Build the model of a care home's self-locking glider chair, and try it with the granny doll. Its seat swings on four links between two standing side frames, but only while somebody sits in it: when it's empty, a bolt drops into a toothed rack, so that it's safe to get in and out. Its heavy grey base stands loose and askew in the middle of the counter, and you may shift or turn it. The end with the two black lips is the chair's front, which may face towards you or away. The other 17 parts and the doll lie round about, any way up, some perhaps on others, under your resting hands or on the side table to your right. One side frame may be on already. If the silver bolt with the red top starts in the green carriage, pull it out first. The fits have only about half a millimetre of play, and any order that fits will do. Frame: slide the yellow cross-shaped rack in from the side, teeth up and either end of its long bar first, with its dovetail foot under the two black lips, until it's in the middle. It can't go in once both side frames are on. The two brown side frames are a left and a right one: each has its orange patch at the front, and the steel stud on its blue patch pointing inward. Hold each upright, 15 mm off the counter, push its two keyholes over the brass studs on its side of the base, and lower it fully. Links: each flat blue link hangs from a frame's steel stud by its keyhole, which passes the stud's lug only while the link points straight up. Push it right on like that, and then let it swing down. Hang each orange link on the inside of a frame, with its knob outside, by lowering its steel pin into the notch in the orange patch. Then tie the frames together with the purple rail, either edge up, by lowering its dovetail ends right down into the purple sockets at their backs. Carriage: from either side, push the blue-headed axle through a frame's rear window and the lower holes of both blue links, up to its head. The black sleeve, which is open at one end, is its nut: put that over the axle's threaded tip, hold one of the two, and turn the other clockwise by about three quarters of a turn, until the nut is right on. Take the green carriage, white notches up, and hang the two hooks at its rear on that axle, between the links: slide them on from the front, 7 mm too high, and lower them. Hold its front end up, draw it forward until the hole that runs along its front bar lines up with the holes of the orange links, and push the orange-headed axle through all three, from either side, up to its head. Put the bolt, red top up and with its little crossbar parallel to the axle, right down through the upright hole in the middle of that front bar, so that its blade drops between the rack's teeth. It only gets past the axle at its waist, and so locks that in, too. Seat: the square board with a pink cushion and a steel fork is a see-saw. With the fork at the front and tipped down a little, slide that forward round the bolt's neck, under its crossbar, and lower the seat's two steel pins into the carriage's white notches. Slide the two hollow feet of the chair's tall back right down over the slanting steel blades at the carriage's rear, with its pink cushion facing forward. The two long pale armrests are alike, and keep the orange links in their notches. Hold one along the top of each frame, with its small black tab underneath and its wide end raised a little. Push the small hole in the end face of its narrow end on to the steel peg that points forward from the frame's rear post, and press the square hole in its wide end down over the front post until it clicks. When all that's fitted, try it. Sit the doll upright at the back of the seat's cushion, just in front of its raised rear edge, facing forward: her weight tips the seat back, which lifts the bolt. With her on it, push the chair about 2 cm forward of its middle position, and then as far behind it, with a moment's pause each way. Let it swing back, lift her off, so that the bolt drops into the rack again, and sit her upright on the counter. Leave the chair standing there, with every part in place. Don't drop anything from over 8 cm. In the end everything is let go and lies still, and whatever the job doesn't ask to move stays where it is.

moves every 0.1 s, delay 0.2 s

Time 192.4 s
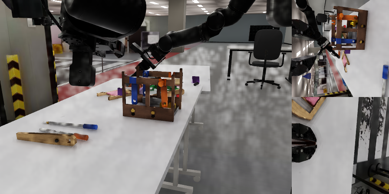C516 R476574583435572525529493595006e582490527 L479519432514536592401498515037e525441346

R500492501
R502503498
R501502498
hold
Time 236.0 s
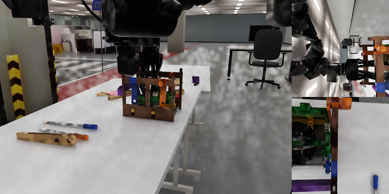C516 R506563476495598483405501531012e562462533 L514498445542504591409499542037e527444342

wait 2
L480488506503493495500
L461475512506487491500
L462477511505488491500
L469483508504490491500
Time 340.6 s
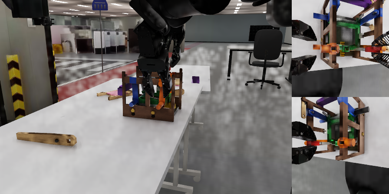C516 R525534475485587453595499469012e590460559 L515555447515587546595500468036e542478345

R501509499
R501509499
R501509499
R501509499
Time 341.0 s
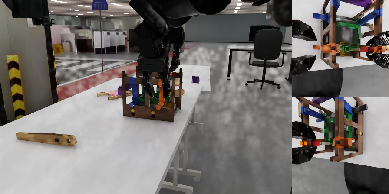C516 R525538475486587453595499469012e590461558 L515555447515587546595500468036e542478345

R501507499
R501504499
R500502499
hold
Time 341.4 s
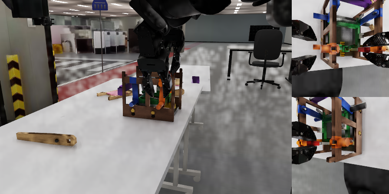C516 R525541475486587453595498469012e591462558 L515555447515587546595500468036e542478345

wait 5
R500502498
R500505497500499501490
R500505497
R501506499
R500506500
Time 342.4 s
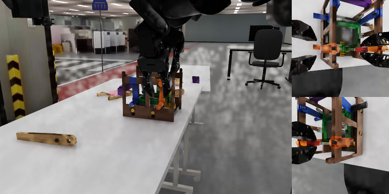C516 R525542474485587452595499469012e590463557 L515555447515587546595500468036e542478345

R501506500
R500507500
R500507500
R501508500
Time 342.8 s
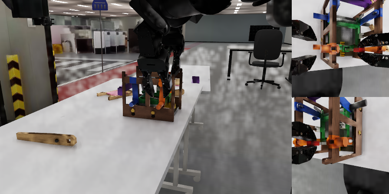C516 R525545474485587452595499469012e590464557 L515555447515587546595500468036e542478345

R500507500
R500508500
R500508500
R501508500
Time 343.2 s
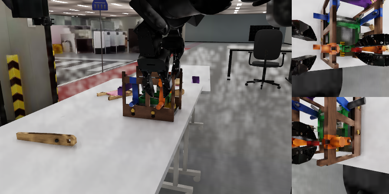C516 R525548474485587452595499469012e591465556 L515555447515587546595500468036e542478345

R501507500
R501507500
R500508500
R500508500
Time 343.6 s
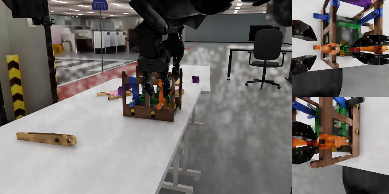C516 R525551474485587452595499469012e591466556 L515555447515587546595500468036e542478345

R501507500
R501506500
R500503500
hold
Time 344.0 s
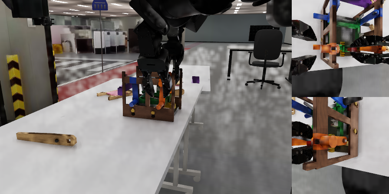C516 R525553474485587452595499469012e591467555 L515555447515587546595500468036e542478345

hold
R500500500
hold
hold
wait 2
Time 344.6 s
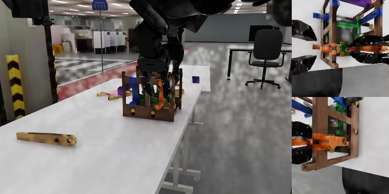C516 R525554474485587452595499470012e590468555 L515555447515587546595500468036e542478345

R500500501500500500522
R500500501500500500522
R500500500500500500518
R500500500500500500507
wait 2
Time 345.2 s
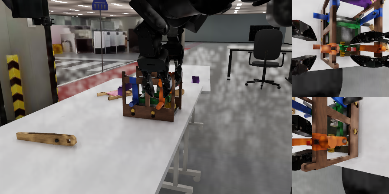C516 R525554474485587452595499469031e591468555 L515555447515587546595500468036e542478345

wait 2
R502488506
R504477512
R503464518500501501500
R503456521500502501500
